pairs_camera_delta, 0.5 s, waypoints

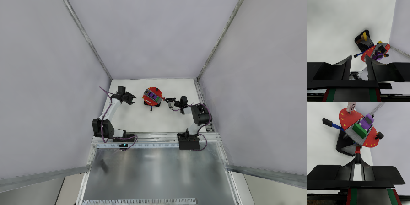R 135 -25 993, -91 -24 34, 12 -93 -35, 18. L -193 -27 935, 24 -4 97, 45 -88 -15, 45. Camera 970, -2 -49 -87

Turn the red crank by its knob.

R: position x=+4 y=-23 z=-4 rotation rx=+0.0 ry=+0.1 rz=-0.4 grip=-18 | L: position x=+0 y=+0 z=+0 rotation rx=+0.3 ry=+0.0 rz=+0.0 grip=+1
